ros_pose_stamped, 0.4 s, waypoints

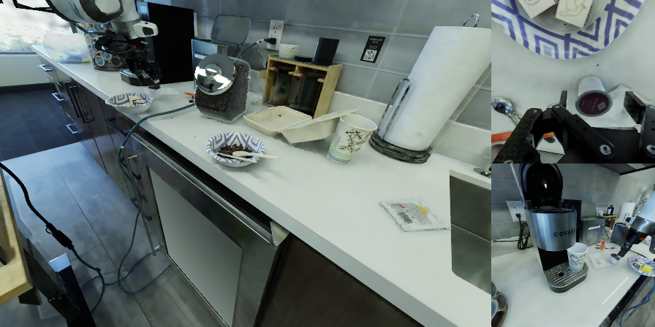R 572 147 54, 23 6 -97, -26 97 -1, 74. Camera 207 -673 282, 64 52 -56, 67 -73 10
pose: {position: {x: 0.5724, y: 0.1473, z: 0.0542}, orientation: {x: -0.129, y: 0.984, z: 0.013, w: 0.120}}
gripper: {position: 0.0742}

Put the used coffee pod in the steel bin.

pose: {position: {x: 0.5857, y: 0.1510, z: 0.0366}, orientation: {x: -0.126, y: 0.984, z: 0.015, w: 0.125}}
gripper: {position: 0.0737}
